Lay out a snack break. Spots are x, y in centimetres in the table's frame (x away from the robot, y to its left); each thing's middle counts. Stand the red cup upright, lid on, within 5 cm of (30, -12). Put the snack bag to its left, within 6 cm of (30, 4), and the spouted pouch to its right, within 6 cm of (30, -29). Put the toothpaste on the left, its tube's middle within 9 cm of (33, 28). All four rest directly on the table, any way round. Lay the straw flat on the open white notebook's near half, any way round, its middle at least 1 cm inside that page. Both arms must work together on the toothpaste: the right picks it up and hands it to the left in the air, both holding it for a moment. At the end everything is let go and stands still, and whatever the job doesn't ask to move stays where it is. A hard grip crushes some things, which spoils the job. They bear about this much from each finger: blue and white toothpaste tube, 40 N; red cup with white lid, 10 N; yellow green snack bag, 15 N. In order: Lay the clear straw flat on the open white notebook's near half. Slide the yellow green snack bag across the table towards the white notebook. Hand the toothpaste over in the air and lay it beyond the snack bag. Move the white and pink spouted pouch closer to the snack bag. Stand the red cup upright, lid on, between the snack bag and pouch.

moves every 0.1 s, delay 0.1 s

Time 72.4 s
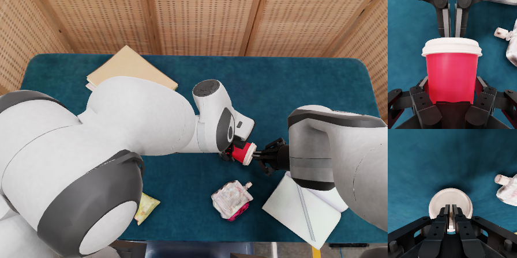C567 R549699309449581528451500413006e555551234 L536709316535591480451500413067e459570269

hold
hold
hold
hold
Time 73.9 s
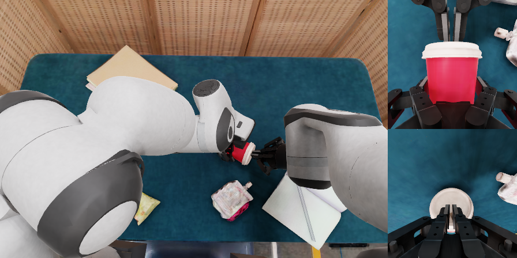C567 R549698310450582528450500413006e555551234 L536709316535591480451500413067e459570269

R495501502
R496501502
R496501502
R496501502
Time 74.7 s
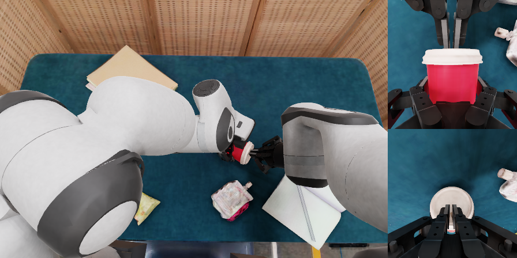C567 R547698311450582528450500413006e554551234 L536709316535591480451500413067e459570269

R497501501
R497501501
R497501501
R497501501
R497501501
R498501501
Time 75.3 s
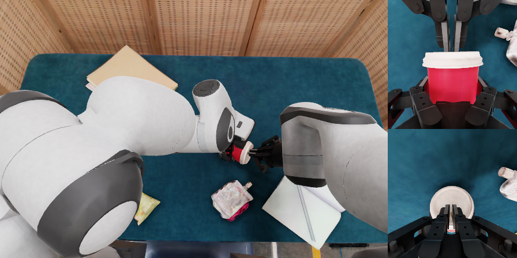C567 R546698311450582528450500413006e554551235 L536709316535591480451500413067e459570269

hold
hold
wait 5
L500500500
L500498500
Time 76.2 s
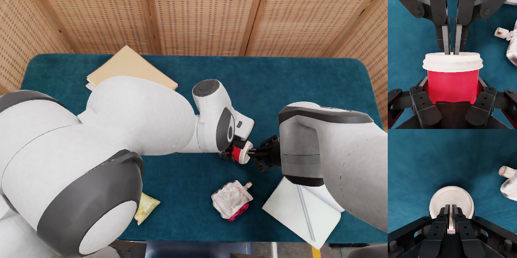C567 R546699311450582528450500413006e554552235 L536709316535591480451500413067e459570269

R501499499 L500497500
R501498499 L500496500
R501497499 L500494500
R501497499 L500492501
R501496499 L500490501
R501495499 L499489500
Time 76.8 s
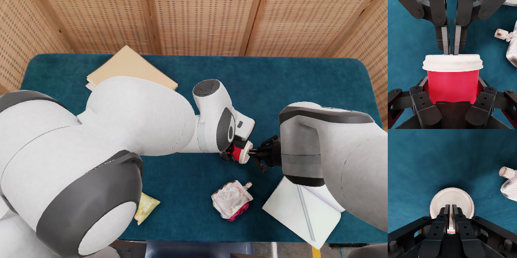C567 R546699311450582528450500413006e554552235 L537709316536591480451500413067e459570269

R501494498 L499488500
R500494498 L498487499
R500493498 L498487498
R500493497 L497487497
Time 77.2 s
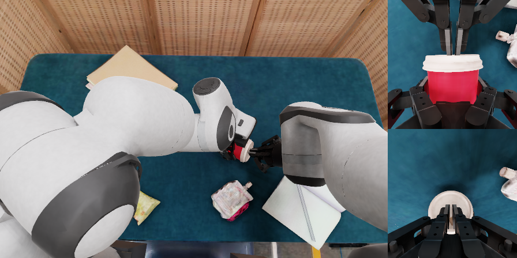C567 R547699311451582529450500414006e554552235 L537707317536591481452501412067e459569268

R499493497 L497487496
R499494496 L497488495
R499494496 L497489495
R499495495 L497491494
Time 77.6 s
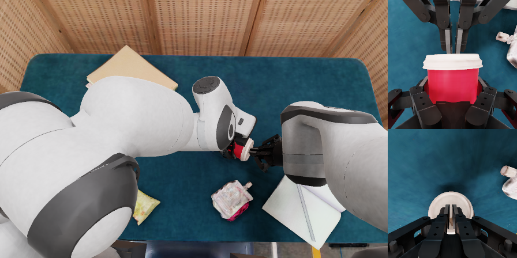C567 R547698312451582529449500414006e554551235 L537706317536591482452502412067e459568268

R499495495 L498491494
R499495495 L498492494
R499495495 L498492494
R499495495 L498492494
R499495495 L498492494
R499496495 L498492494
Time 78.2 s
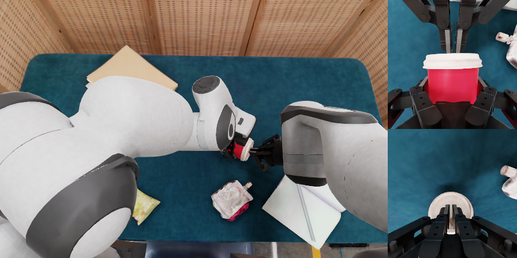C567 R547698312451582529450500414006e554551234 L537705317536591482452501412067e458568267

R499496496 L498493495
R499498496 L498495496
R500499497 L499497497
R500501498 L500498497
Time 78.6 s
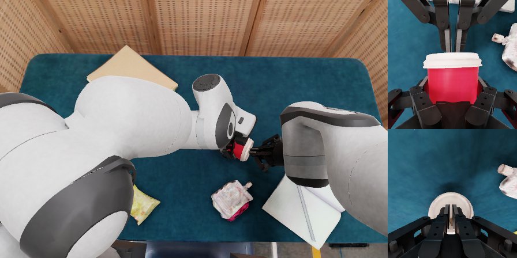C567 R547696311450582529450500413006e555551233 L536704317536591480451500413067e458567267

L500500498
hold
hold
hold
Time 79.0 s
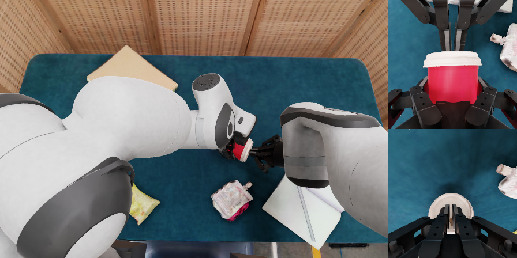C567 R547697311450582528450500413006e555551232 L536703316535591480451500413067e458567266

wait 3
R501501500
R502501500
R502500499
R502500499 L501501500499500498500
R503499499 L501500500498500497500
R503497499 L502500500496500494500
R502495499 L502499500495500491500
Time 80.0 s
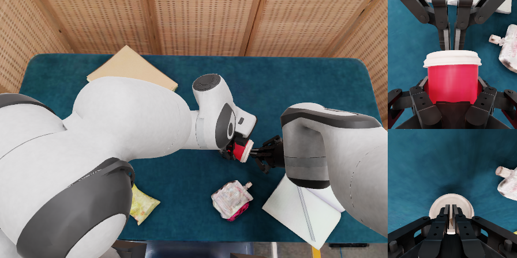C567 R547697310450582528451500413006e555551232 L536703315536591479451499413067e457567266

R502493500 L502499502494500488500
R501492500 L502499504494500487500
R500491500 L503500505494500486500
R500490499 L503502506495500486500
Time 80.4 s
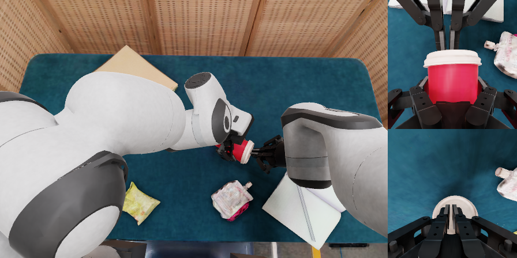C567 R548696310450582528451500413006e555551232 L536702314543586473450498413067e455566267

R500490499 L504504506495499486500
R501491498 L505505506494499487500
R500491497 L506506506494499487500
R500491497 L506505508494499486500
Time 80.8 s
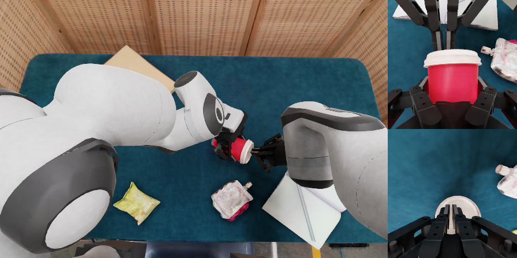C567 R548695311450582527451500413006e556550230 L536701313552579468450498414067e451567270

R500490497 L507505510494499485500
R500490497 L508504511494499485500
R500490497 L509504512495498486500
R500491497 L509505513495498487500
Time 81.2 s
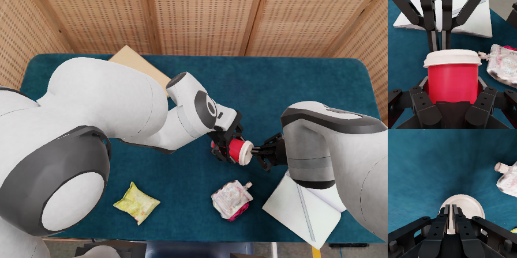C567 R548693311450582528451500413006e556550228 L536700311560571462449497414067e449569273

R500492497 L508505514496497489500
R500493497 L508505514497497490500
R500494496 L507506515499497492500
R500495496 L507506515500498494500
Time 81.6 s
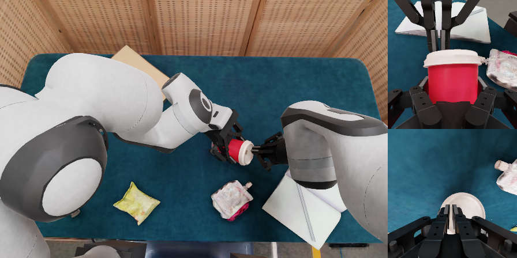C567 R548692311450582528451500413006e556550227 L537700311563566460449497414067e447570276

R500496496 L506505515500498495500
R501496496 L506505515500497495500
R500497495 L506505515500497495500
R500497495 L505505515500497495500
R500497495 L505505515500497495500
R500497495 L505505515500497495500
R500497496 L505505515501497495500
R500497496 L505505515501497495500
